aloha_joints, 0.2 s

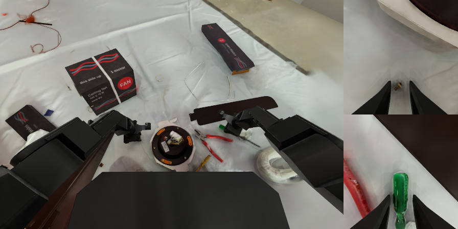R joints -33 18 34 -24 11 43 16, 554 -277 19, 17 17 -97, 85 -53 6, 34. L joints 31 -16 -46 35 -17 -51 -8, 507 184 15, 4 -30 -95, -99 -14 0, 28. Torso joints 329. Base. Camera 217 26 752, 50 -1 -87, 0 -100 1
[0.536, -0.286, -0.810, 0.608, -0.301, -0.883, -0.134, 0.28, -0.577, 0.316, 0.593, -0.426, 0.191, 0.744, 0.286, 0.34, 0.329, 0.000, 0.000, 0.000]

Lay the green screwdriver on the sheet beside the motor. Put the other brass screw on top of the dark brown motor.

[0.539, -0.278, -0.810, 0.588, -0.306, -0.873, -0.113, 0.22, -0.577, 0.316, 0.594, -0.422, 0.192, 0.745, 0.271, 0.28, 0.329, 0.000, 0.000, 0.000]
